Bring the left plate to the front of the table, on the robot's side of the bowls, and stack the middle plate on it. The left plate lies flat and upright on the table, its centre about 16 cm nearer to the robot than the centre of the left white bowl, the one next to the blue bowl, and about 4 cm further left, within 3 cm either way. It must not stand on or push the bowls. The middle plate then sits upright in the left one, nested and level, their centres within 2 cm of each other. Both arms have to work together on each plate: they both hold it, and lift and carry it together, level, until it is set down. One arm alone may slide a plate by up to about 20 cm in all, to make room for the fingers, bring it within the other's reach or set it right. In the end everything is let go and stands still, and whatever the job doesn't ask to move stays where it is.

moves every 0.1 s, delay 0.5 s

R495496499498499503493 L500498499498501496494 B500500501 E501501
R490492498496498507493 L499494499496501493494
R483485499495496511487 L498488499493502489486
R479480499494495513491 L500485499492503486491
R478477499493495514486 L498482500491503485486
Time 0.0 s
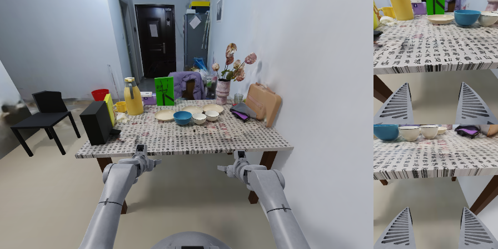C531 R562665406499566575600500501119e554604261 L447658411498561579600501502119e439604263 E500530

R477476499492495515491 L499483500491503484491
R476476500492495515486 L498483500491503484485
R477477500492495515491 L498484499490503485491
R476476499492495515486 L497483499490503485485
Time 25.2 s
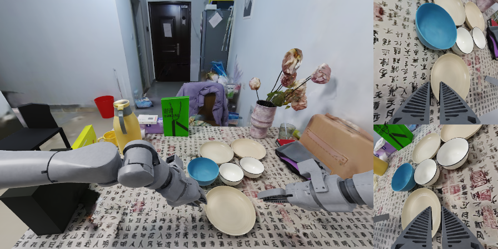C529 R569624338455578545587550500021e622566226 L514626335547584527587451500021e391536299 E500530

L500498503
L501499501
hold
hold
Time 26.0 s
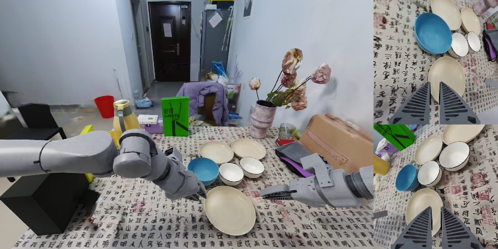C529 R569619337455578544587550500021e624562227 L513621336547584527587451499021e391531299 E500530

R495493537 L501496535
R495493537 L501497535502500500500e509487513
R495494539 L501498537503499500500e510487513
R497493532e502494529 L500494532503499500500
R499492530502500499500e500499525 L501497526502499500500
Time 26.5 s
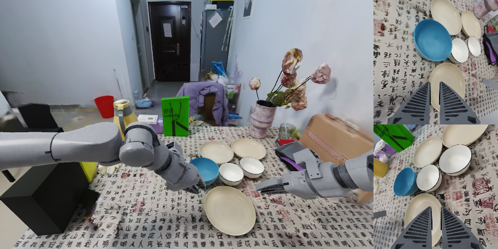C529 R568621346456579543587550499021e627558234 L514620345547584527587451500021e392529301 E500530

R495485536504499501500 L501500526
R497486538504500500500 L501500529501498500500
R500487538504500499500e499498527 L501499529502498500500
R498479547506500500500e487530532 L501499532503498500500e511493511
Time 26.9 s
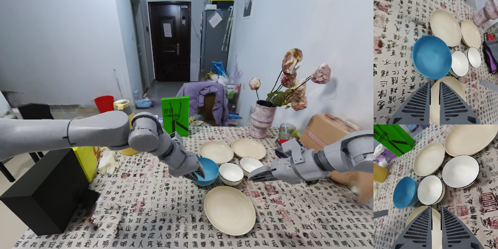C529 R566621358456579542587549499021e631550247 L514620359547583529587451500021e396526306 E500530

R494477552506500501500 L501498537503498500500e513492512
R491484536504500502500 L500496530503499500500
R492486534504499501500 L501498528502499500500
R494495535e476524534 L501499534503498500500
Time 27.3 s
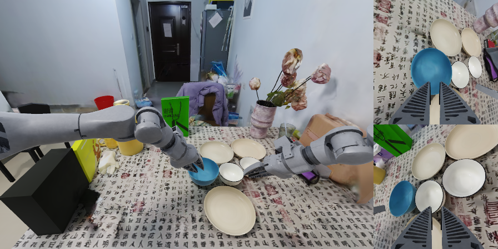C529 R564624365455579541587550499021e631547255 L514619368547583531587451501021e399525309 E500530

R492492540e474521538 L501498538503498500500
R488493539502499502500 L501499537503498500500
R491493541503500501500 L501500539503498501500
R491493539 L501500537503498501500
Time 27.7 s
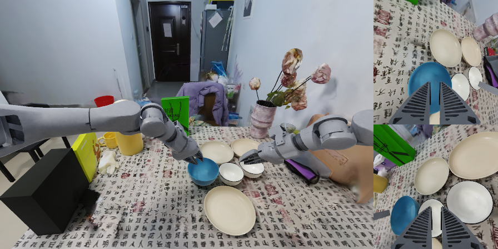C529 R564620381455577545587550501021e625558268 L515619380546581535587450502021e403523313 E500530

R490496537 L501503537503499500500
R490498538502499501500 L501507537503499500500
R491499535 L500509533502498501500
R492505528 L501516525
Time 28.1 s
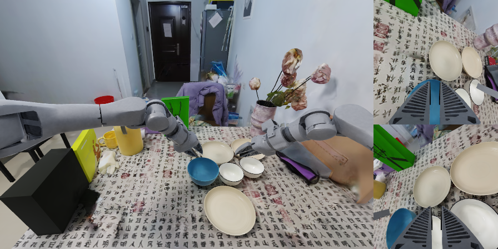C529 R562620395456577546587549502021e617565281 L515619395545580539586450503021e409523317 E500530

R493509522e489493516 L501520520
R494511517e493494512 L500521515
R499504519 L500517512501500500500e511511504
R498501513 L500513508e507510502
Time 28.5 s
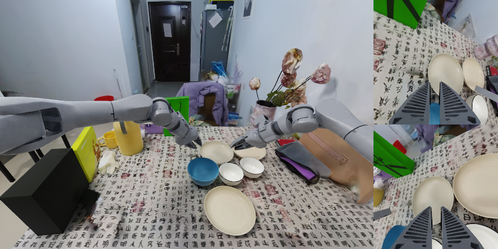C529 R560622409456576547587549502021e608565293 L516620409544578544586449504021e416524321 E500530

R497502509 L499512505
R499504507 L499510504
R499504506 L499509504
R498503506 L499509503
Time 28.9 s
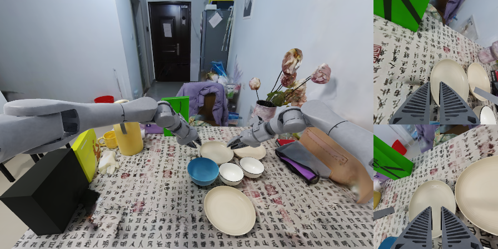C529 R559627416455576547587550503021e604563300 L516627417544578545586449504021e423526324 E500530

R498502505 L499508503
R499501504 L499507502
R499501504 L499506502
R499502504 L498506502
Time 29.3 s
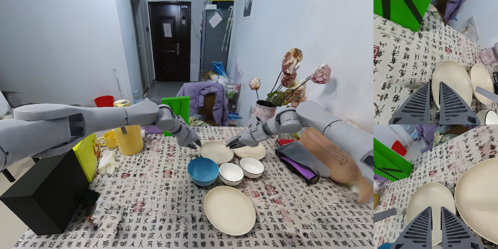C529 R558629419455576547587550503021e601563302 L516630420544578545586449504021e426529325 E500530

R499501504 L498506502
R500500503 L499505501
R499498503e504497500 L499503500
R499498502e504497499 L498502500
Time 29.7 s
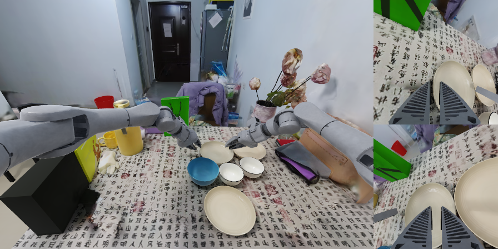C529 R558631420455575547586550503021e600563303 L516632421544578545586449504021e427530325 E500530

R501493504 L498502500
R500495503 L498502500
L498502500
L499501500
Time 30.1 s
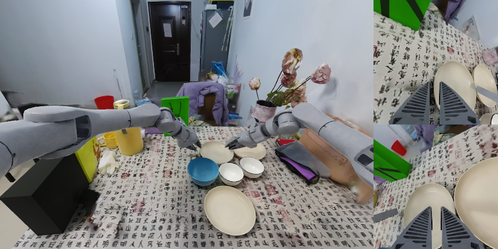C529 R558632421455575547586550503021e599563304 L516634421544578545586449504021e428530325 E500530

L499501500
hold
hold
hold
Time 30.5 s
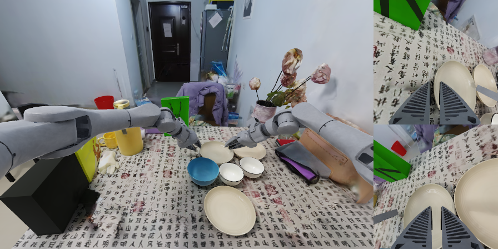C529 R558632422455575548587550503021e600562304 L516634421544578545586449504021e429530325 E500530

hold
R500500500 L504508500
R501499499 L507515500
L511516499
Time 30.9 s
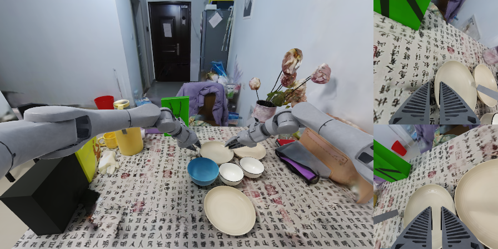C529 R558632422455575548587550503021e600562304 L516634421544578545586449503021e429531325 E500530

L510513501
L508509501
L506507501
L504504501500500500495
L503502502500500500495
L503500501500500500481
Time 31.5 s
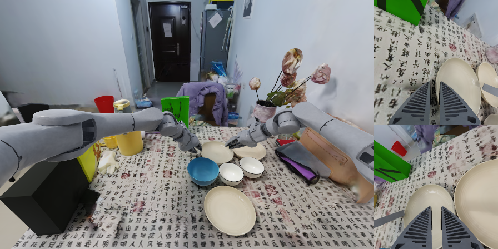C529 R558631422455575548587550503021e600562304 L518640421544578545586450503021e432533326 E500530

L502500500500500500484
hold
hold
hold
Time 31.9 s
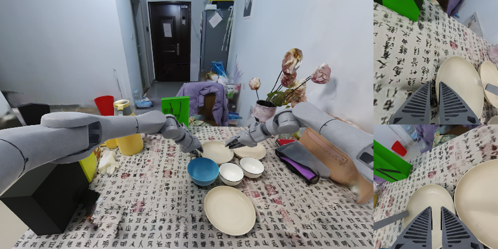C529 R558631422455575548587550503021e600562304 L520642421543578545586450504018e434534326 E500530

L495500499
L489500497
L478500496
L471500495
R500506500 L474500496
R500511500 L479500497e481504493
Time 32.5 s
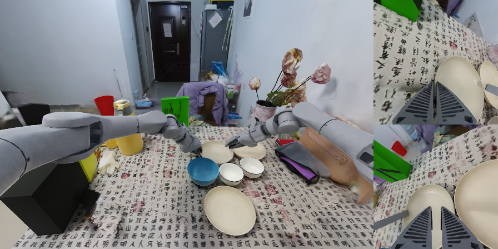C529 R558631422455575548587550503021e600562304 L520642421544578545586450503003e434534326 E500530

R497516501 L489501498e489505495
R493518500 L496503497
R491518500 L500501498
R492517500
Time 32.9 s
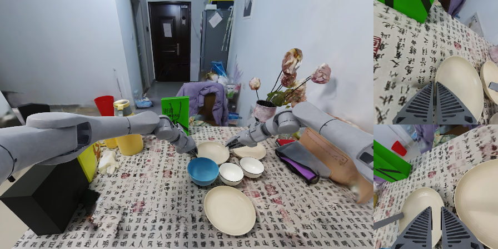C529 R558631422455575548587550503021e600562304 L514642419544578544586450504003e429534325 E500530

R494514500
R496511500
R498508500501500499495
R499506500501500499495
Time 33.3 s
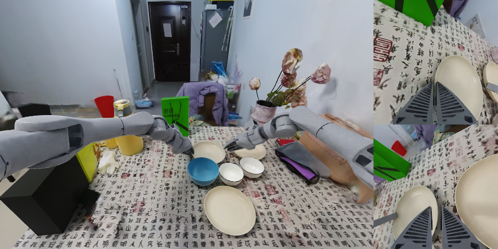C529 R556636422454575548586550503021e599563303 L509642419543578545586450504003e424535323 E500530

R501504500500500499481
R503502501500500499484
hold
hold
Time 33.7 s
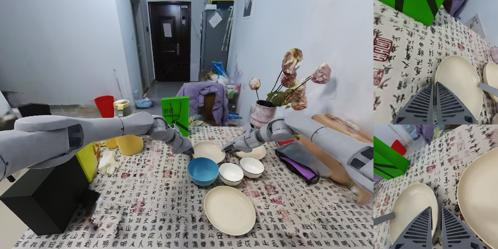C529 R554640421454575548586551503021e598565303 L509642419543578545586450504003e424535323 E500530

hold
hold
hold
R500494503 L501494502
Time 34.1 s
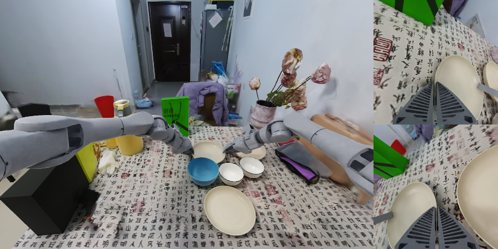C529 R554641421455575548586550503003e598566303 L509642419543578545586450504003e424535323 E500530

R500488505 L501488504
R500478508 L501479507
R501472509 L501472510
R501465508 L501465509
R500461506 L500461506
R499464504 L500464504
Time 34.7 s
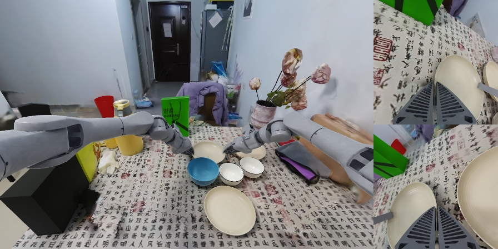C529 R554641421455575548587550503003e597566303 L509642419543578545587450504003e424535323 E500530

R500470502 L500470503
R500482501 L500483502e495498498
R500492501 L500492502e497502499
R500497500
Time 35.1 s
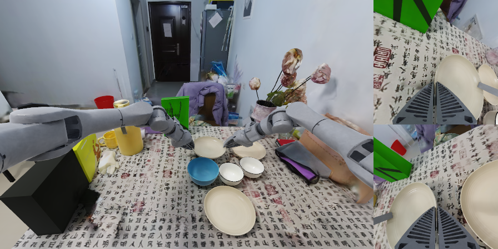C529 R554631423455576547587549503003e597562306 L509632421543579544587451504003e423530323 E500530

R499497501
R499497501 L500499502
R499497501
R499498501
